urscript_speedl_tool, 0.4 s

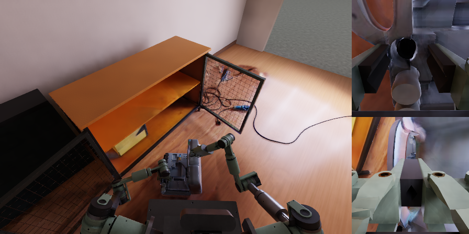R 102 1080 599, -47 85 25, 86 50 -6, 0. L -109 1355 513, 0 100 0, 100 0 -7, 43. Camera 1455, -1 74 67, 100 1 0

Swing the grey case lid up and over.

speedl(in_tool([-0.001, -0.011, 0.005, 0.00, 0.00, 0.00]), a=5) # right
rq_move(255) # right
speedl(in_tool([0.000, 0.000, 0.000, 0.00, 0.00, 0.00]), a=5) # left
rq_move(114) # left
